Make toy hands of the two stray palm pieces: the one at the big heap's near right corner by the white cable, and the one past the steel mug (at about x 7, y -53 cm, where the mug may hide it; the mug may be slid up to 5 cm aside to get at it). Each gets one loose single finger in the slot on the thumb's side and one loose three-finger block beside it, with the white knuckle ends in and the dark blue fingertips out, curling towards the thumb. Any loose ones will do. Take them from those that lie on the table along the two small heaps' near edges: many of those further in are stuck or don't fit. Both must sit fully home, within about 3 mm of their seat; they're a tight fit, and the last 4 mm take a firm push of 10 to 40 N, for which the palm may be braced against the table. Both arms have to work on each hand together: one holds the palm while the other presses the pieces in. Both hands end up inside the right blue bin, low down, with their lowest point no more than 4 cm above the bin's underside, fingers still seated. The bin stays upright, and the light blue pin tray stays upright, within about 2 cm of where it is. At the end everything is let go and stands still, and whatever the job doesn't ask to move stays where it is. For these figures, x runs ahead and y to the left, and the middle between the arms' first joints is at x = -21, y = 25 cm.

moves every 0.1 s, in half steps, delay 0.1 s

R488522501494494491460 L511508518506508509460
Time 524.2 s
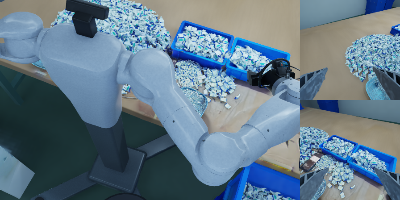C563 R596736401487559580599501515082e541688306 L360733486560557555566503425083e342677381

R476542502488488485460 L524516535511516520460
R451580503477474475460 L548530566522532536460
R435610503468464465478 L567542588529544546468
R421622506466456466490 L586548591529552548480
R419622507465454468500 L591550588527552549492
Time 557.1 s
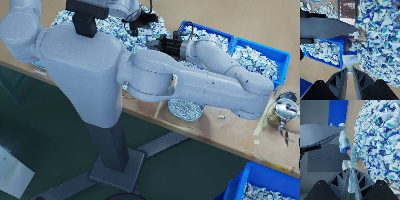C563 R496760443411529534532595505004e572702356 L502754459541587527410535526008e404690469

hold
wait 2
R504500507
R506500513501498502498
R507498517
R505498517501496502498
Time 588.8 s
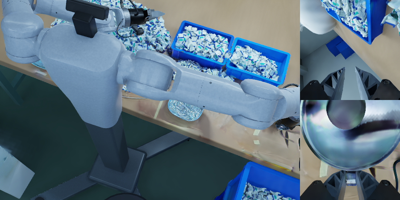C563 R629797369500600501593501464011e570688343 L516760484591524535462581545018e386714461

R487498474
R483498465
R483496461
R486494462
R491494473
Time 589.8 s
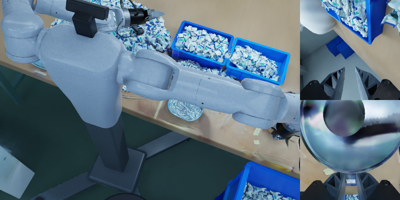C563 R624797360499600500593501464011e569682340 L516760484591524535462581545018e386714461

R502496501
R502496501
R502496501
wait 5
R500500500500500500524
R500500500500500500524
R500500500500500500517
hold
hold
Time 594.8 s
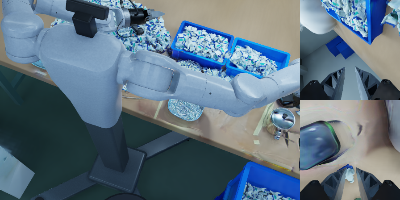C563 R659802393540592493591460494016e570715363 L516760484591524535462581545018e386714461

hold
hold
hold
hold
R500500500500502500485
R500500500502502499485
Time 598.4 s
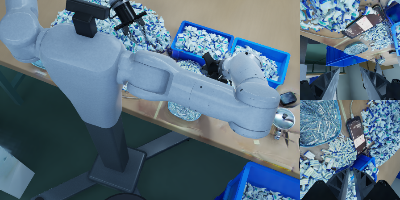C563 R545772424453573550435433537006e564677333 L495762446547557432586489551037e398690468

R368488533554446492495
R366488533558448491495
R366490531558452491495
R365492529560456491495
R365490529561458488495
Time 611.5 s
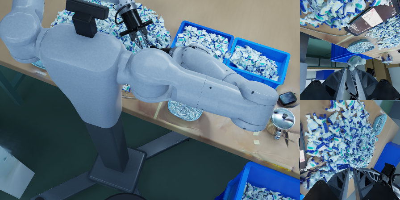C563 R499769438437559551432427500005e570694344 L498766442540551424589496545015e407695469

R501496496506492500497 L489480530499496502523
R502492491513484503497 L492482523495494505523
R506488484523472502497 L492482508482482517513
R507486478533462502497 L495480495468470529500
R508486477536462505497 L492484484464470534500
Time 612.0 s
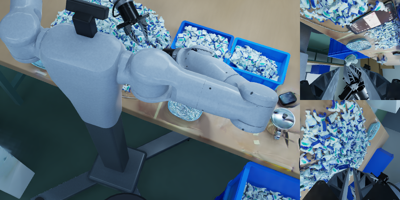C563 R499766435425549545436428472005e570694343 L496761445545546423582514556037e404694469

R508484477539464506497 L493488481464472534500
R508490483530474504497 L498494484472480526500
R505494488519484503497 L501502489482486517500
R500498494509492502497 L500504494490494509500
L497502497
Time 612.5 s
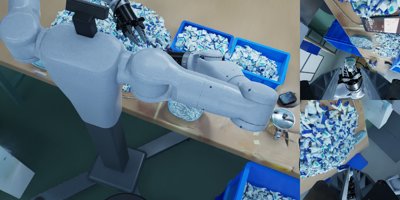C563 R500763431415536539448436444005e570694344 L496760442549538422566542562037e401694468

hold
hold
hold
L506504490
L512508484
L519514468499502502500
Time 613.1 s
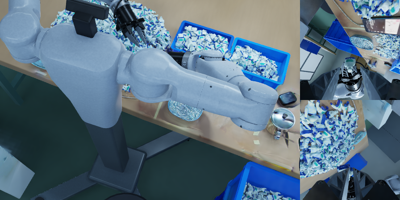C563 R500763431415535538448436444005e571694344 L497761441549538422566543562037e402695469

L524518457
L520516459
L513512470
L507506486
L502500493
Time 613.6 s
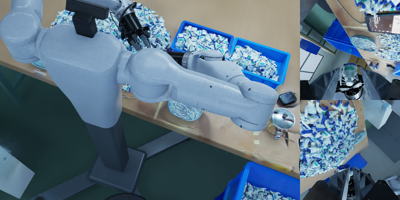C563 R500763431415535538448436444005e571694344 L501764434548538421566544562037e405696469

hold
hold
L499498498500502500500
L499498496
L499498498500502500463
L500498500500502500463
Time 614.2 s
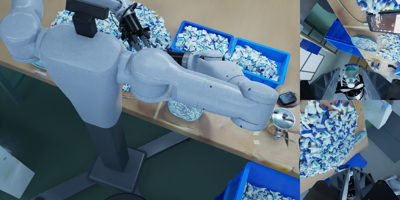C563 R500763430415535538448436444005e571694344 L501764434548538421566544561025e406697469

L498498501500502500476
L500500500500502500476
L500500500500502500476
hold
hold
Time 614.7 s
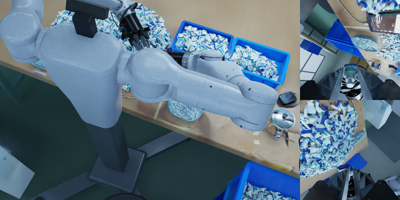C563 R500763431415535538448436444005e571694344 L501764434547538420567544560025e406697469

hold
hold
R501500502500500500514
R501500502500500500508
hold
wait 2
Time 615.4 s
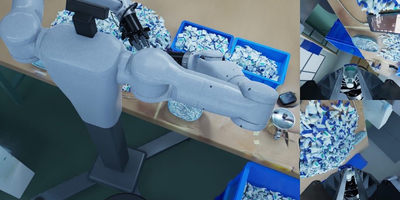C563 R500763431415536538448436444012e570694344 L501764434547538420567544560025e406697469

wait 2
R513494493
R527488487
R551516489482500478500
R562544492464500458500
R556556502458500449500
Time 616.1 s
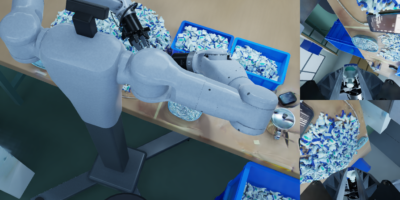C563 R509767427421553531439436453012e570694344 L501764434547538420567544560025e406697469

R545568505454498444500
R539568506456498441500
R541566506456500441500
R548560500458500441500
R557556497459500438500
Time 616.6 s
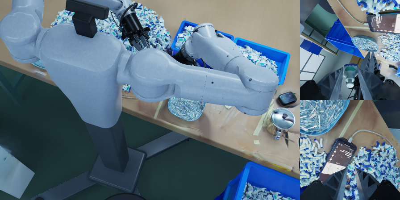C563 R522786427461592500410462480012e572693363 L501764434547538420567544560025e406697469

R552558493460502434500
R550562493462500427500e462462686
R529556492475498451500e462476645
R512542497490492476500
R504522499496498493500
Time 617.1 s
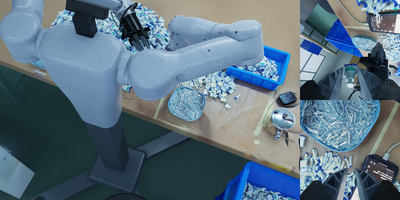C563 R531799425502597477401499487012e569689392 L501764434547538420567544560025e406697469

R499508496
hold
hold
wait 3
R501510489500502500500
R503518479500504500500
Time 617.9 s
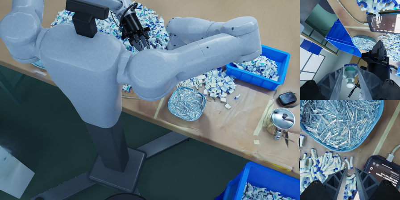C563 R531801425503597476401500487012e568689395 L501764434547538420567544560024e406697469

R502522477
R500522484
R497518490e495494512
R500514494e492490517
R503508503
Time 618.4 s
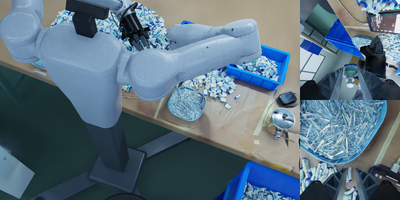C563 R531806420502597475401499488012e568691395 L501764434547538420567544560024e406697469

R502508506
R500506506
R498504507
R497502511e491488519
R495502512e487486522
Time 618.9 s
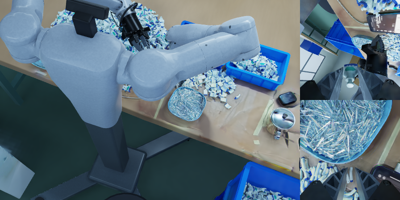C563 R531807421502597475401499488012e567690397 L501764434547538420567544560024e406697469

R497500513
R497500513
R498500509
R500500506
R499500504
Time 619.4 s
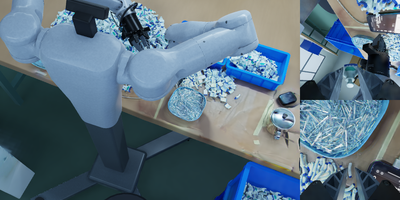C563 R530807423503597475401500488012e565689400 L501764434547538420567544560024e406697469

R499500504
R499500504
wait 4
R501500502487500499500
R501500502472500497500
R502502506481498497489
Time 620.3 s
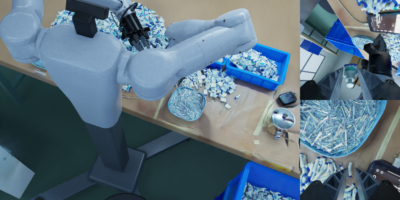C563 R530807423502594466401499490012e564689403 L501764434547538420567544560024e406697469

R502502506495496497489
hold
hold
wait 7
R500484500 L503498503498486501490
R501468504 L508496506496472499490
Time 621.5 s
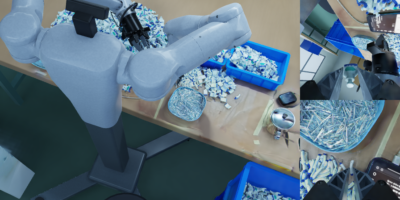C563 R530806423505593463401500488005e561687406 L502764434550538422564544563024e403697468

R498442517506522500497 L509492512489452499490
R497426521512542499497 L512492515482436496490
R501424529516560498497e518432450 L510490514478432493490
R502426531516572500497e521442439 L511490511475432490490
R507428533513576501497 L511490511472432487490
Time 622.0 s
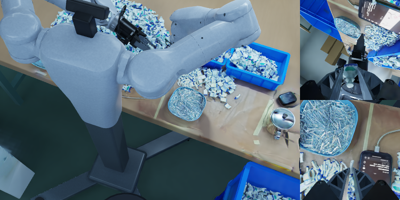C563 R529791426492595471405501530004e564677397 L507762440587526457525552582024e387703464

R503430536509578504497 L511492510469434485490
R504430538508578506497 L514492507468436480490
R502430539506578509497 L516494504469438475490
R500432539503578512497 L513502494475456482490
R498432540500576515497e517512431 L513502486480474487490
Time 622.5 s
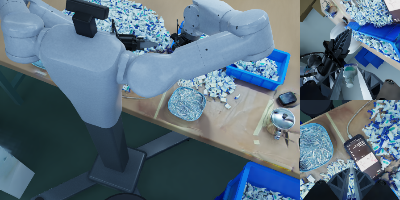C563 R529774434471595488449495586004e569672382 L511760445600504508491570571024e381716458

R489436538496576518497e515518440 L509498494490488492490
R479438537495576520497 L502502491
R471458524497542511497
R465476515503510503497
R475488509
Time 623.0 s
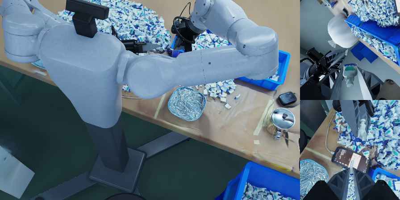C563 R523763440458591500495497600004e571673372 L512760444599501513490573567024e383721457

R491492506
R500494506
R500494506
R500494506
R500494506
R499496504
R499498504
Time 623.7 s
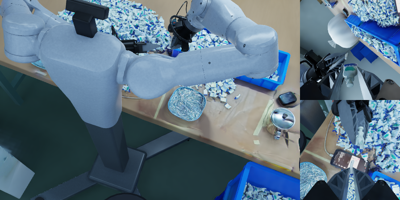C563 R522763440458591501494496600004e571673373 L512760444599501513490574567024e383721457

hold
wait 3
R492498502499500498497
R486498502498498494497
R482498501498496492497
R482498501498498494497
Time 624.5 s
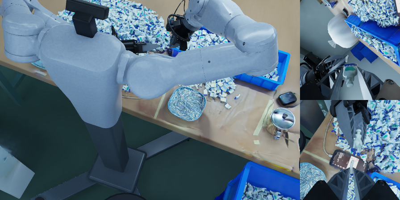C563 R520762441461592500493497600004e571671374 L512760444599501513490574567024e383721457

R489500499
hold
hold
hold
R498502499506500492497
R496500499512500484497
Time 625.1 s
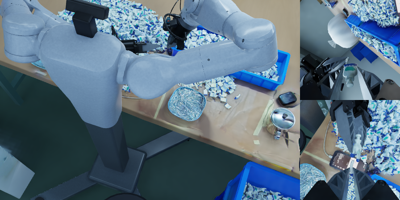C563 R519762441464593502493495600004e570670375 L512760444599501513490574567024e383721457

R491496496508500490497
R489496499
R492498500
R490496501
R488496501
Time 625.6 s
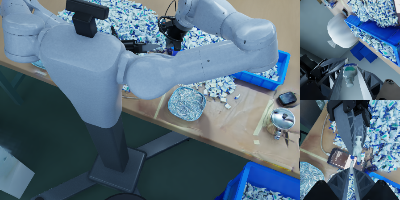C563 R518762441469595505494493600004e570669375 L512760444599502514490574567024e383721457

R484496500
R484496500501496504497
R482494501502496506497 L503498497
R484494500502496506498 L503498497
R485494500 L503496497
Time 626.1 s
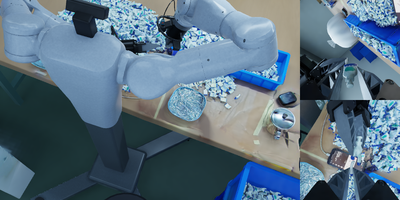C563 R517762441469595505493493600004e570669375 L512760444599502514489573567024e383721457

R485494500 L503496497
R485494500 L505496495
R485494500 L505496495
R485494500 L505496495
R485494500 L505496495
R485494500 L505496495
R485494500 L505496495
R485494500 L505496495
R485494500 L505496495
R485494500 L505496495
R485494500 L505496495
R499498496501498502498 L505496495
R511500495 L505496495
R509502494483498507498 L503496495
R505502497468496511498 L501498498
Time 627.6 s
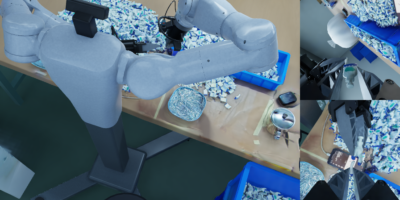C563 R518762440466594500493497600004e569669377 L512760443599501513490574567024e383721457

R503504503467494509498
R503504503469494508498
R502504501481496505498
R502504501494498500498
hold
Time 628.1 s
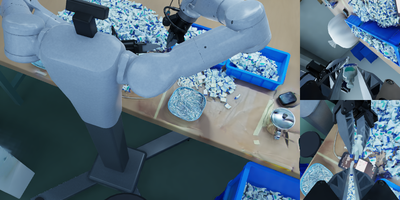C563 R518762440461590480488517598004e566668388 L512760443599501513490574567024e383721457

hold
hold
R499498498502500501498
R498496499505500505498
R496496501
R496498501
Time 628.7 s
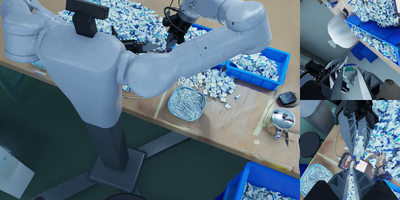C563 R518762440459589481488515598004e566668388 L512760443599501513490574567024e383721457

R494498502
R492498500
R494498500
hold
hold
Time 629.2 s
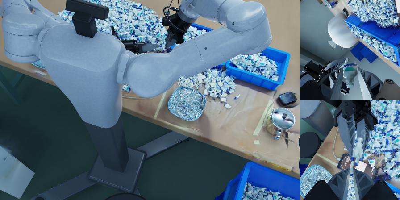C563 R517761440459589482488515598004e566668388 L512760443599501513490574567024e383721457

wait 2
R494500500
R492500500
R490498501
R486498502
R484498502501498504498
R484496502
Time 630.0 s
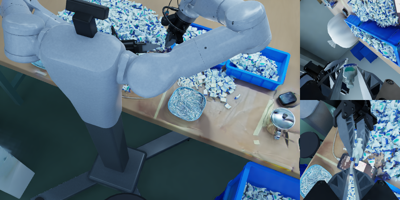C563 R517762441460590482489515598004e566668388 L512760444599501514490573567024e383721457

R486496502
R488496501
R490496501
R490496501
R490496501
R490496501
R492496502
R492496502
R492496502
R492496502
R492496502
R492496502
R492496502
R490496503
R490496503
R490496503
R490496503
R490496503
R490496503
R490496503
R490496503
R490496503
R490496503
R490496503
R490496503
R490496503
R490496503
R490496503
R490496503
R490496503
R496498501501500502498
R501500498
R503500495500500500498
R505502495
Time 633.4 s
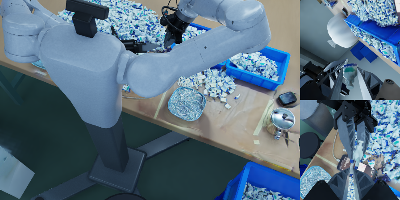C563 R516761441459589482488515598004e566668389 L512760444599501513490573567023e383721457

R503502497500502500514
R503502497498502501514
R502500499500500500510
hold
hold
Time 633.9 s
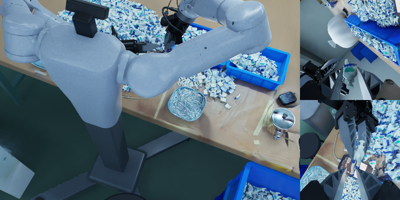C563 R516761440459589481488515598017e566668387 L512760444599501513490573567023e383721457

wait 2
R513488503
R524478504
R565490487508494492500
R600508470516486483500
R606528454518484483500
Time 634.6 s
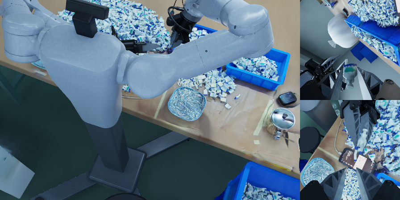C563 R528760438467593484482510598017e568669380 L512760444599501513490574567023e383721457

R602540448520484482500
R599546445518482483500
R598546447518482483500
R597548445518482481500
R593548446518482481500
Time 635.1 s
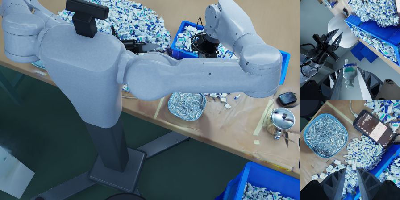C563 R557772424490599496463500593017e571684355 L512760444599501513490574567023e383721457

R589548452518482483500
R585550455519484485500
R586554450516484483500e445582417
R590558441512484482500e450538428
R585574438507482478500
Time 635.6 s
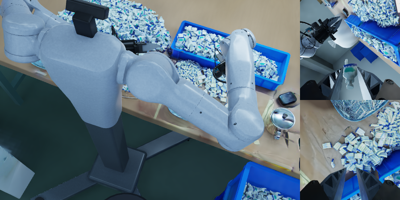C563 R584783413511599511443497582017e562711332 L512760444599501513490574567023e383721457

R576590449508484477500
R534578470504492491500e483508482
R503560487500500500500e511478501
R505528495
R500512494
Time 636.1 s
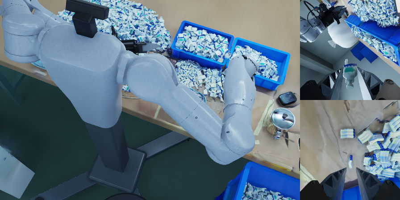C563 R593799407520597516437500577017e558715326 L512760444599501513490574567023e383721457

R503502497
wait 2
R506514498500494500500
R511526501500486500500
R508528500498490501500
R507520502e521474517
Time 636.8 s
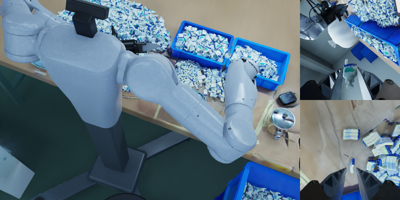C563 R595803407519597517432500573017e559713328 L512760444599501513490574567023e383721457

R505514505e521470515
R504512499
R501510498
R502508499
R502504501
